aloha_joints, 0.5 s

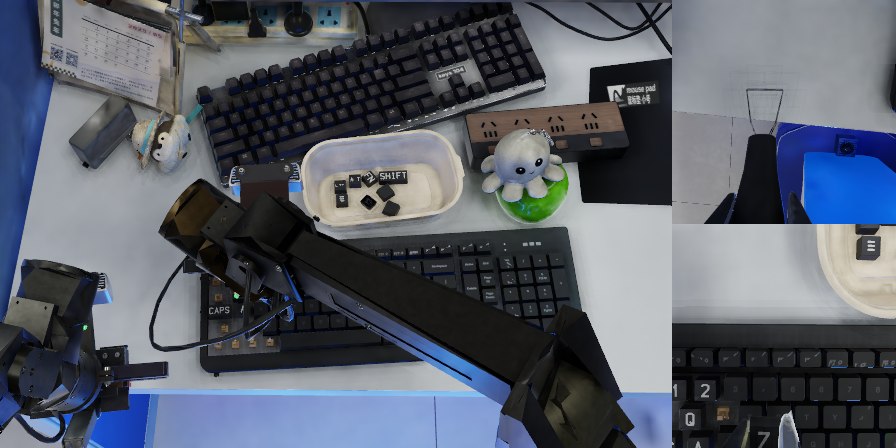R joints 55 134 121 -62 21 51, 338 89 78, 39 0 -92, 4 -100 2, 14. L joints -12 65 44 -57 -4 -16, 206 269 85, 18 2 -98, 7 -100 -1, 24. Camera 4 4 878, 43 3 -90, 0 -100 -3
[-0.213, 1.127, 0.774, -0.996, -0.074, -0.275, 0.27, 0.968, 2.331, 2.120, -1.087, 0.360, 0.882, 0.16]

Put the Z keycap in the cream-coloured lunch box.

[-0.213, 1.127, 0.774, -0.996, -0.074, -0.275, 0.00, 0.823, 2.364, 2.204, -1.104, 0.289, 0.729, 0.11]
